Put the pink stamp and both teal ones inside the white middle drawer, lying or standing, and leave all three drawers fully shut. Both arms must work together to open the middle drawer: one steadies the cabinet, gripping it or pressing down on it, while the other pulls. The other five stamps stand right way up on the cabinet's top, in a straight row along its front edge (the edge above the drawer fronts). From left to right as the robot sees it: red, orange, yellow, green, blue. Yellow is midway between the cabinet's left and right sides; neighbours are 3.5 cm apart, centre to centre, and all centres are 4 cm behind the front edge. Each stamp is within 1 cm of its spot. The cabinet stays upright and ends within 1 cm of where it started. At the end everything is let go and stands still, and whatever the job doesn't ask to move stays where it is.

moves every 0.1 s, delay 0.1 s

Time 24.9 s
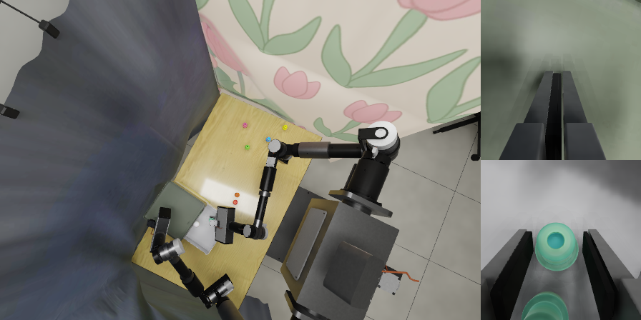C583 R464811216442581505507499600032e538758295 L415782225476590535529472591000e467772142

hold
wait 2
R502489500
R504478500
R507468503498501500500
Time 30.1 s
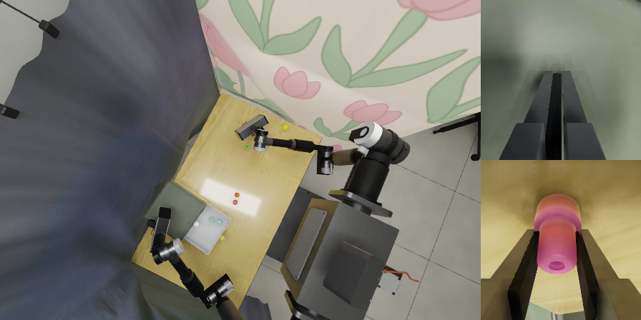C583 R506831339478591536417501445018e603798296 L415782225476590535529472591000e467772142

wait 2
R500489500
R500478500
R494471484499493498490
R489468467498487496490
R484472452498481495490
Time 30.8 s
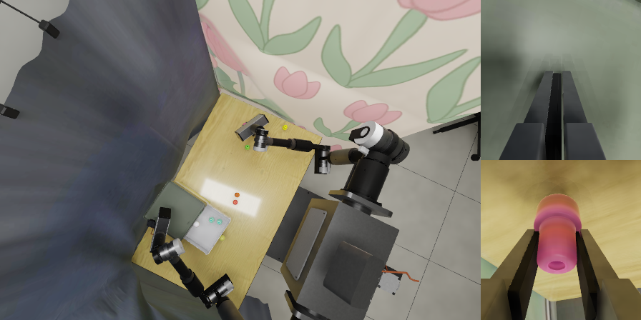C583 R505820333478592532423504437018e597796297 L415782225476590535529472591000e467772142

R482479441497476494490e474493501
R481481438497475495490e474492501
R481480439497474495490
R481480439497474496490
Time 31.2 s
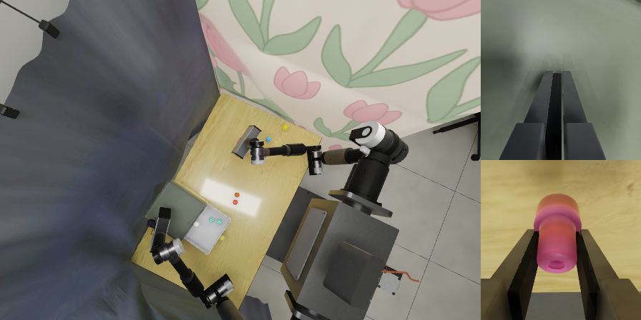C583 R498811306478596519453506412018e586793296 L415782225476590535529472591000e467772142

R481480439497475498490
R482481438497475498490e471487499
R481480438497474499490e469485503
R481480441498474500490
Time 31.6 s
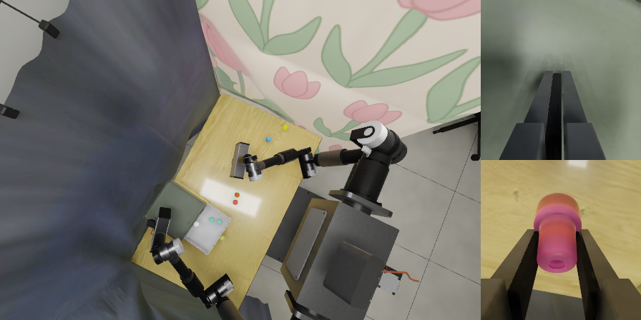C583 R489803279476597504491502400018e573788293 L415782225476590535529472591000e467772142

R482480439497474501490
R482480437497474502490e470482499
R482481438497475503490e468479504
R482483441498474504490
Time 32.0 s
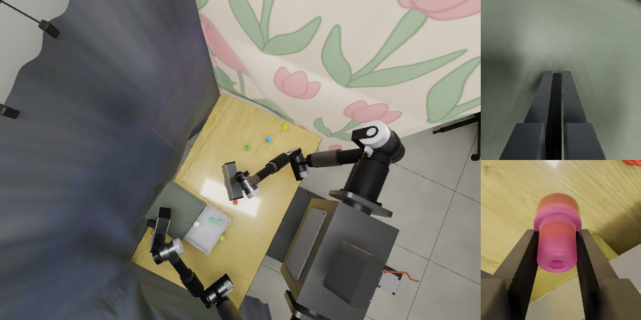C583 R482795252476596489531497405017e560780290 L415782225476590535529472591000e467772142

R483484439497473504490
R483489437497475505490e473477498
R483493437497476506490e474476502
R484499443498476507490
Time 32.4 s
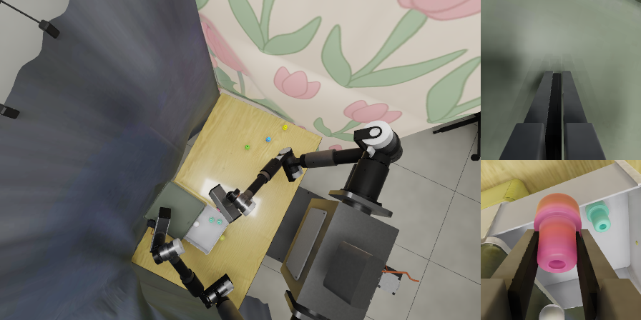C583 R474791224476594475567497425017e550772288 L415782225476590535529472591000e467772142

R484504444498477508490
R489518460498486505490e489488502
R494529477499494502490e494494510
R495536493
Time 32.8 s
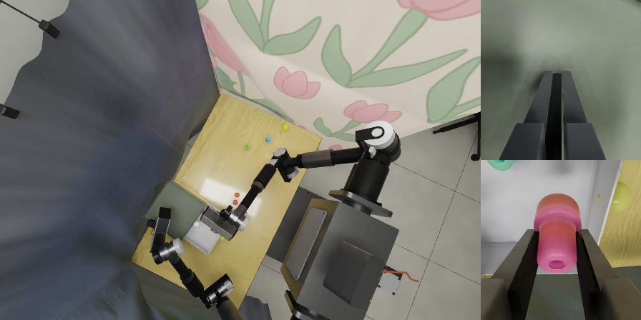C583 R469797205475591465582501443017e545767287 L415782225476590535529472591000e467772142

R497537497
R500528499e501500509
R501517499e495495513
R498511502
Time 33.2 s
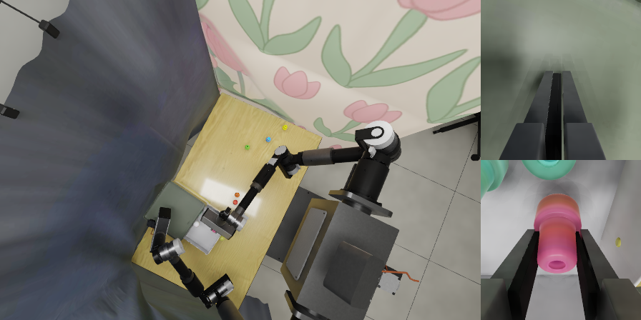C583 R468809204476591466583501444017e546768290 L415782225476590535529472591000e467772142

R499507501
R500503500500500500514
R500501500500500500513e492491511
Re492490511
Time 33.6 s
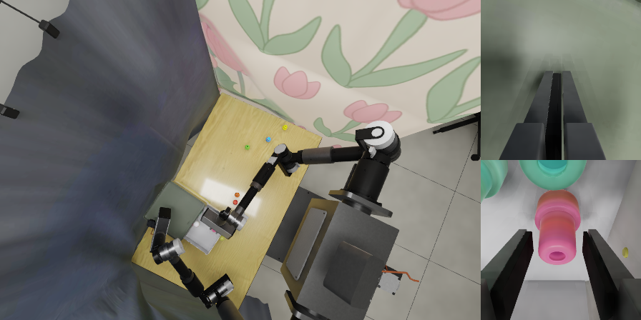C583 R468811203476591465583501444029e545767291 L415782225476590535529472591000e467772142

R499500503
hold
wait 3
R500490501
R501480503
